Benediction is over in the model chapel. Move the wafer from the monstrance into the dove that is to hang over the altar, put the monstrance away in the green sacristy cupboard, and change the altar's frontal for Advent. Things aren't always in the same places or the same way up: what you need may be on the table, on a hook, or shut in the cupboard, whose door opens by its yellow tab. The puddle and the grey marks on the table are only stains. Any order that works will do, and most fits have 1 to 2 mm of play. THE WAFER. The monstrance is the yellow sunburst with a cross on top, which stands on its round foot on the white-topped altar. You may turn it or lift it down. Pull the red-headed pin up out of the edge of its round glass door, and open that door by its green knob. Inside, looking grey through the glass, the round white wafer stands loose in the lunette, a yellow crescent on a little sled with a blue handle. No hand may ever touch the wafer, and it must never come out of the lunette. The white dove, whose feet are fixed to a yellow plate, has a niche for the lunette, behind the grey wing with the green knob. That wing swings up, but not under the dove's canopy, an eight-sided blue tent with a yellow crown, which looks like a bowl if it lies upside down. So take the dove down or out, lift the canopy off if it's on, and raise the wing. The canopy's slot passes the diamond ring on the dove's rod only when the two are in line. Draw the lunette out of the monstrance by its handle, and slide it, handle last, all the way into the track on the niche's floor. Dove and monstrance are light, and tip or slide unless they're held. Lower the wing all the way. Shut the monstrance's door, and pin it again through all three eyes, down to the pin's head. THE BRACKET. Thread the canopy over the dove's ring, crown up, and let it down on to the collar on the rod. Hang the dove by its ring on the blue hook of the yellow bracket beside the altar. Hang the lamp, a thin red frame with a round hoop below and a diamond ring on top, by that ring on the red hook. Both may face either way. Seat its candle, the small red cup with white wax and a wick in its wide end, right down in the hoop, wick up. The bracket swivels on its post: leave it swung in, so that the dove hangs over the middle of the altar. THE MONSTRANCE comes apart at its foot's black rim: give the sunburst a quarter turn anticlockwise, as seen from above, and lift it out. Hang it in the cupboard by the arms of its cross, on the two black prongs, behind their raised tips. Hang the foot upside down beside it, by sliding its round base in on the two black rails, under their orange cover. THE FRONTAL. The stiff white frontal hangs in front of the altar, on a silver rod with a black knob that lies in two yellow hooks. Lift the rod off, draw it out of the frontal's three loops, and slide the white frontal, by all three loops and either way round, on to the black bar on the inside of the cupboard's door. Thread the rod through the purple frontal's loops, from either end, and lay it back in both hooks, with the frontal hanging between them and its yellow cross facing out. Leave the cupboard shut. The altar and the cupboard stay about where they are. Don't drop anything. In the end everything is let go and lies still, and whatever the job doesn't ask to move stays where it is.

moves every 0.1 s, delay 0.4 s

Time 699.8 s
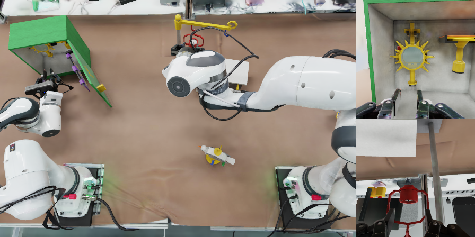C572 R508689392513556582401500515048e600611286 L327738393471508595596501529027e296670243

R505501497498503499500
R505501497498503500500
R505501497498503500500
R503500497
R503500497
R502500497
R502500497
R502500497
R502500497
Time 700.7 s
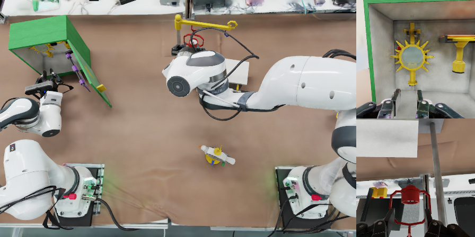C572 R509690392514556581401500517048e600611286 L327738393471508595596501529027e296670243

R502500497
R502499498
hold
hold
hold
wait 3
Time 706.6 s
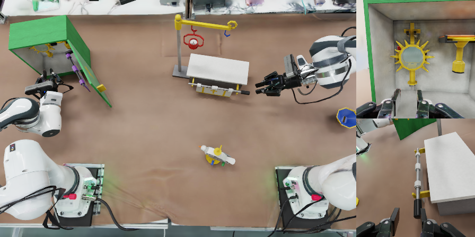C572 R585731361417556499517527595034e635601285 L327738393471508595596501529027e296670243

R496517505
R496517505
R497518505500500497500
R500517505500500497500
R502516505501500496500
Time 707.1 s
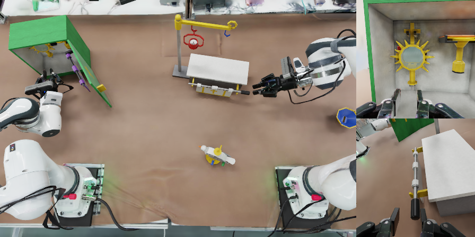C572 R583735362416554499518530594034e631603290 L327738393471508595596501529027e296670243

R504515505501500496500
R505514506501500496500
R506514506501500496500
R506514506501500496500
R506515506501500496500
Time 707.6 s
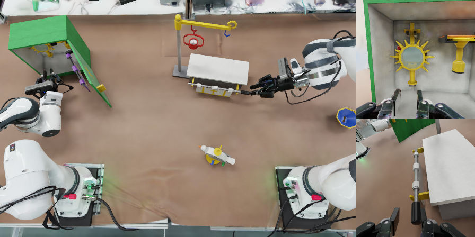C572 R581736361415553498518531594034e630603291 L327738393471508595596501529027e296670243

R506515506501500496500
R506515505500500496500
R506515505500500496500
R506515505500500496500
R506515505500500496500
R506514505500500496500
R506514505501500496500
R505510504501500497500
R504507504
R504505503
R504504503
R504504503
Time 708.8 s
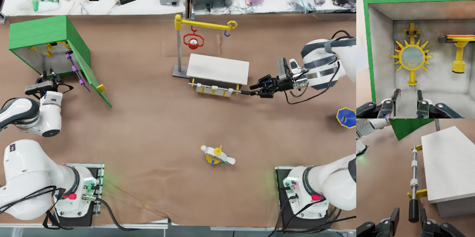C572 R581738362416554498518530594034e629604292 L327738393471508595596501529027e296670243

R504504503
R504504503
R504504503
R504504503
R503503502
R502502501
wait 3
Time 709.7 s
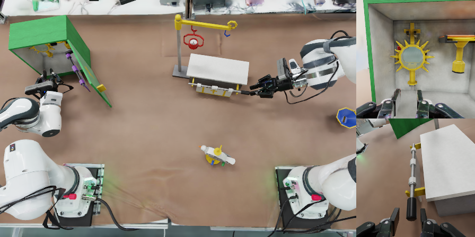C572 R581739362417555499518530594034e629605293 L327738393471508595596501529027e296670243

hold
R496503500
R491506500
R492506499
R490509499
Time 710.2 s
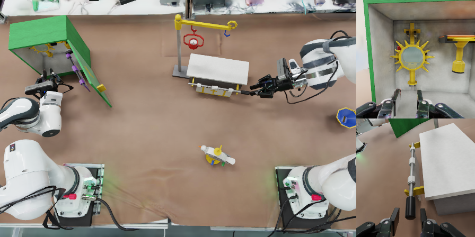C572 R582740363417556499518529594034e628605293 L327738393471508595596501529027e296670243

R490509499
R490508500
R492506499
R492505499
R491505499499499500500
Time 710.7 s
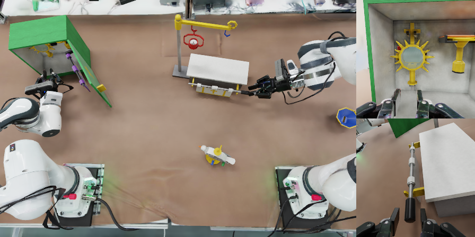C572 R580741363417556499519529594034e627605294 L327738393471508595596501529027e296670243

R490506499
R490506499
R492505499
R494503499
R496501500
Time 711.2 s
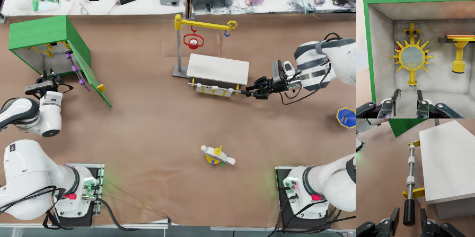C572 R577743363417556499519529594034e625606295 L327738393471508595596501529027e296670243

R497500500
R497500500
R497500499
R497500499
R497500499
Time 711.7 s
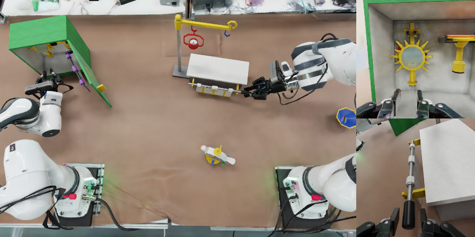C572 R576744363417556498518529594034e624607296 L327738393471508595596501529027e296670243

R497500499
R497500499
R498500499
hold
hold
R501499501
R501499501
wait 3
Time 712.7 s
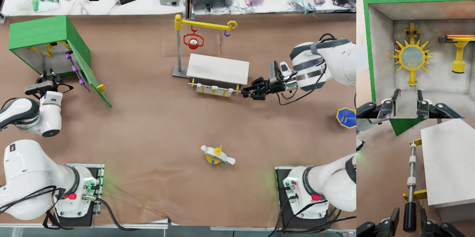C572 R575745362417556498518530594034e623607296 L327738393471508595596501529027e296670243

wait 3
R500499500500500500466
R500499500500500500466
R500499500500500500468
R501500501500500500481
R501500501500500500481
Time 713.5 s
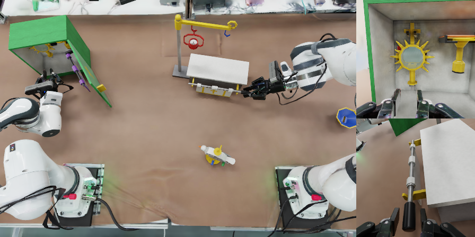C572 R575745362417556498518530594033e624607297 L327738393471508595596501529027e296670243

R501500501500500500481
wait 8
L501500500500500501500e500500501
L503500500499502505500e500495503
L506499500498505512500e500487507
L511498499496509521500e501476512
L517499498495513529500e503465518
L523500498493517537500e505453524
L527502497492521545500e509442531
L530502496491524552500e514433536
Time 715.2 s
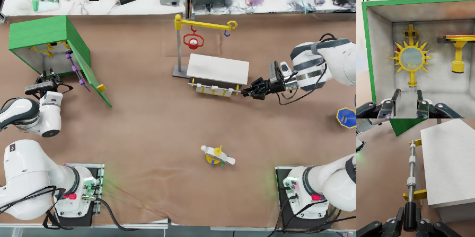C572 R575745362417556498518530594019e624607297 L327737393472507596596505528027e296668243

L532503494491526558500e521425540
L533504491492529564500e530420544
L533505488493532569500e540416546
L531506486495535574500e550414548
L528507483497537578500e562414548
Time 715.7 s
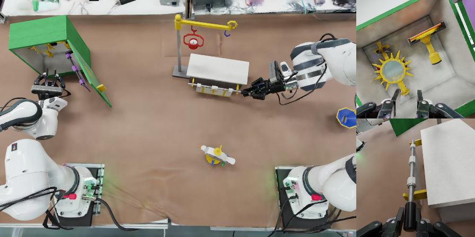C572 R575745362417556498518530594019e624607297 L334735392490503599585552508027e298654249

L523507481499539581500e574416547
L518506479502542583500e585420544
L512503479504544584500e596426539
L504500479506547585500e606434532
L497494480508549586500e614443524
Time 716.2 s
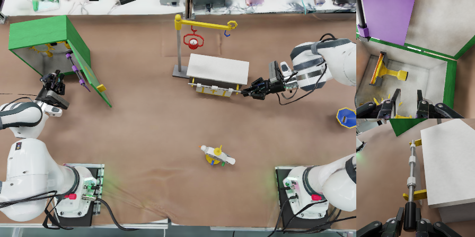C572 R575745362417556498518530594019e624607297 L347735388524513596513598484027e311629262

L490487482510552585500e620453516
L484479485511554584500e624464506
L480470489511555582500e625475497
L477459494512556580500e624486486
L477449498511557578500e620497477
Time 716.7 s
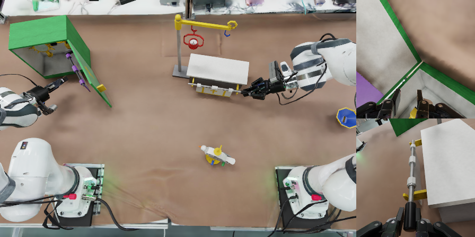C572 R575745362417556498517530594019e624607297 L352736380547545576420559514027e342605274

L478442501510556576500e615508470
L481435504508555573500e607517464
L486428507507553570500e598525459
L490423509505551566500e588531456
L496419510504548562500e578536454
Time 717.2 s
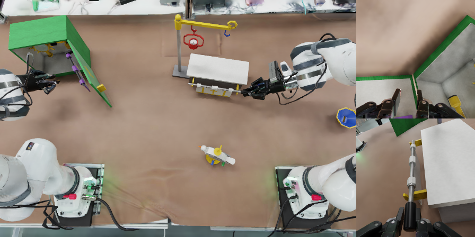C572 R575745362417556498517530594019e624607297 L347726375531578555439472574027e383597272

L501418510503544558500e567539454
L505419509502540554500e556539455
L509422508501536549500e546538457
L512428507501531544500e536535460
L513434506501527538500e527531465
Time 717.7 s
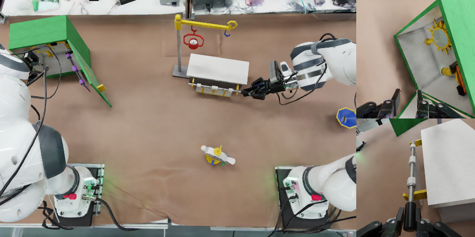C572 R575745362417556498517530594019e624607297 L343703376494586550529454584027e416606259

L513443505500522531500e519525470
L511453505500518524500e512518477
L509464506501514517500e505510484
L506474507501510511500e499502490
L505482507501508506500
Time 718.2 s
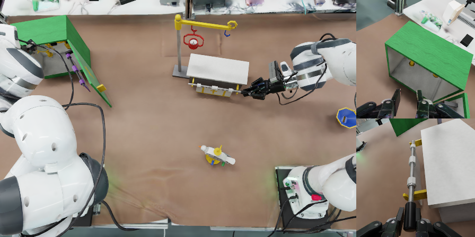C572 R575745362417556498517530594019e624607297 L346680377468576556576486563027e434620246

L504485508502506504500
L505486509502506502500
L506486509502506502500
L506486510502506502500
L507485510502506502500
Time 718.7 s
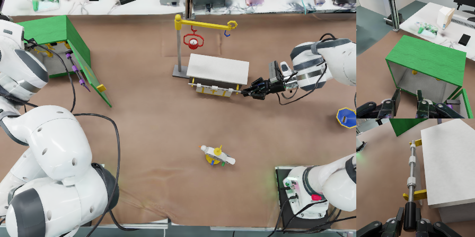C572 R575745362417556498517530594019e624607297 L347673376461571558583500556027e439626242

L507485510502506502500
L507485510502506502500
L507485510502506502500
L506485510502506502500
L506487509502505501500
L505492508501504500500
L504495508500503500500
L503496508
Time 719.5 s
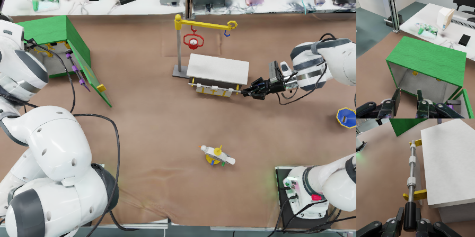C572 R575745362417556498517530594019e624607297 L347672376460571559584501555027e438626241

L502496508
L503496508
L503496508
L503496508
L503496508
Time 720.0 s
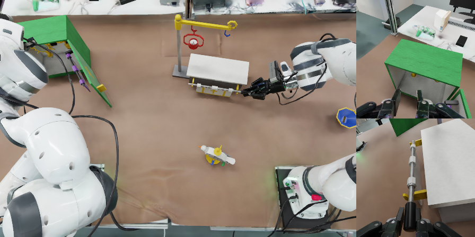C572 R575745362417556498517530594019e624607297 L348671377461570560585502553027e438626240

L503496508
L503496508
L502497507
L501499506
L500500504
L499501503
L499501502
hold
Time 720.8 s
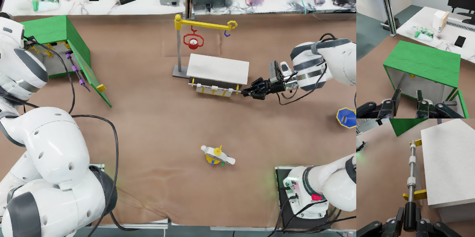C572 R575744362417556498517530594019e624607297 L349669378461569561585502552027e438625240

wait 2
L505501503499502499500e496495499
L519502507497506497500e489490496
L542504513493513495500e479481491
L569507517488522492500e466471486
L593509517483530490500e453462485
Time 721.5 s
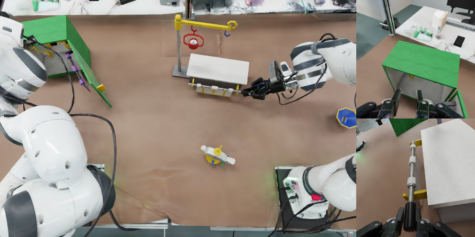C572 R575744362417556498517530594019e624607297 L349670379462570561586502551027e436624240

L608510512479536490500e439455489
L615510504475540490500e428450497
L615511495472543492500e420449510
L608513486469545494500e416451526
L596516479467545498500e417456543
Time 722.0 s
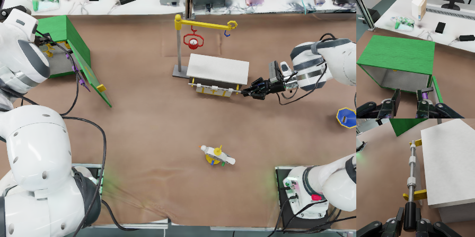C572 R575744362417556498517530594019e624607297 L367671383478578559595503532027e428617237

L581520474465545502500e423463559
L565525473465543506500e434473573
L549528475466540510500e449483582
L535531479467537515500e466493587
L523531483470534518500e482502586
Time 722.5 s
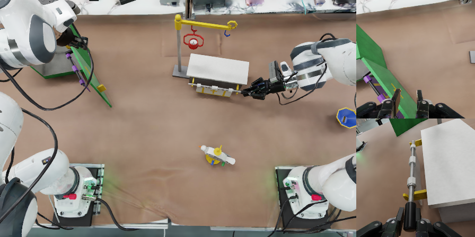C572 R575744362417556498517530594019e624607297 L405675378505595531597502477027e402602239

L515529488473530521500e497510581
L510525492477526522500e508515572
L506518495480522522500e516518561
L505511497484518520500e520518548
L504503499488514516500e519515534
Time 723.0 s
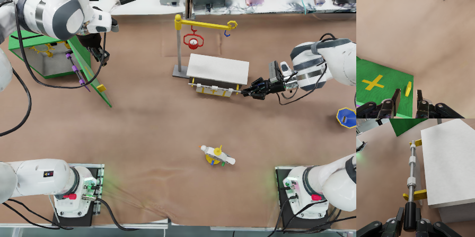C572 R575744362417556498517530594019e624607297 L418687370494600493577500437027e385596263

L504496499493509511500e515511520
L504489498496505506500e508505508
L503485496498502503500
L502482495
L503483494
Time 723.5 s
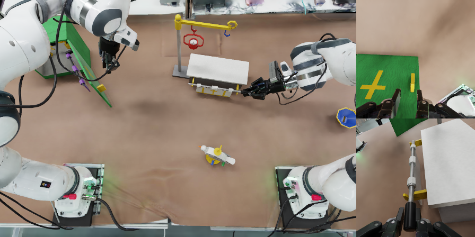C572 R575744362417556498517530594019e624607297 L418700369461589475555500417027e390602287

L504484493
L505485492
L505485492
L505485492
L505485492
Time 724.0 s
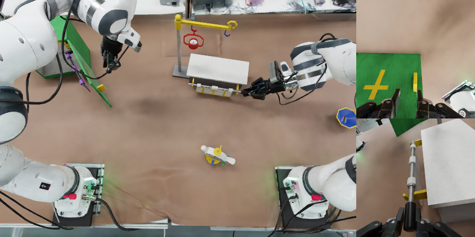C572 R575744362417556498517530594019e624607297 L418701370458587474553501415027e392604290

L505487493
L504490495
L502494496
L500498497
L499500497
L499501498
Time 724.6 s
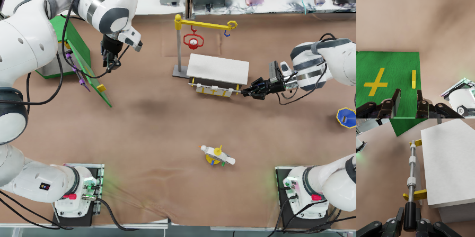C572 R575744362417556498517530594019e624607297 L419698369457586473553500415027e392604290

L499501498
L499501498
L499501498
L499501498
L499501498
L499501498
L499501498
L499501498
L494513494
L488524490
L484534487
L481540487
L481539487
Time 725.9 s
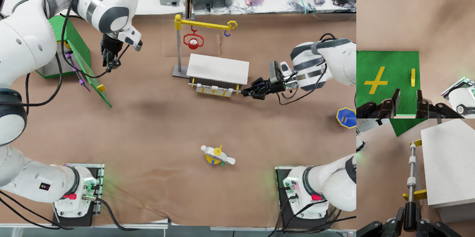C572 R575744362417556498517530594019e624607297 L419697368457586474553501415027e392603289

L483534489
L485527491
L490517495503501499500
L492514497503501499500
L492512498503501499500
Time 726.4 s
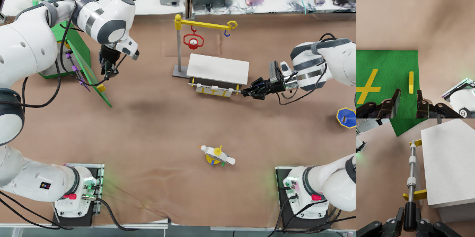C572 R575744362417556498517530594019e624607297 L414708364457585471553499415027e391603289

L492512499503501499500
L492512499503501500500
L492511500503501500500
L492510500503501500500
L492510501503501500500
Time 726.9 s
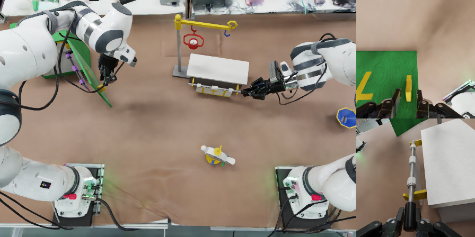C572 R575744362417556498517530594019e624607297 L411714361457586471553498415027e390602287

L492509502503501500500
L493506503503501500500
L495504503503501500500
L496502504503501500500
L496502504504501500500
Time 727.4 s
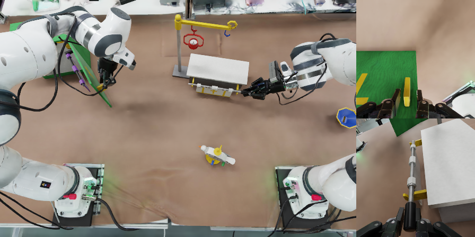C572 R575744362417556498517530594019e624607297 L409718360457586471553498415027e389602287

L496502504504501500500
L496502504503501500500
L496502504503501500500
L496502504503501500500
L496502504503501500500
L496502504503501500500
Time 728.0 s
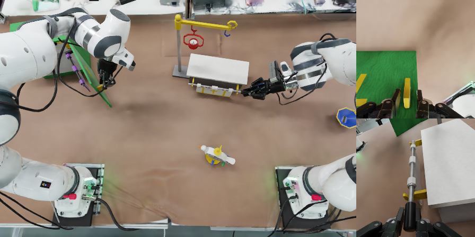C572 R575744362417556498517530594019e624607297 L409719360458586471553498415027e389602287

L496502504503501500500
L496502504503501500500
L497502503
L498501502
hold
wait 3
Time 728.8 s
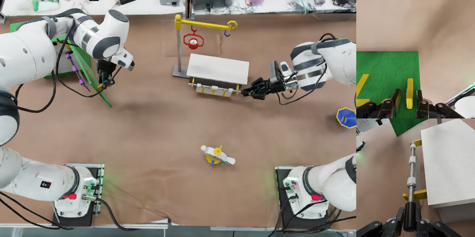C572 R575744362417556498517530594019e624607297 L408719360458587473552499415027e389602286

hold
hold
hold
hold
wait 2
L499505498
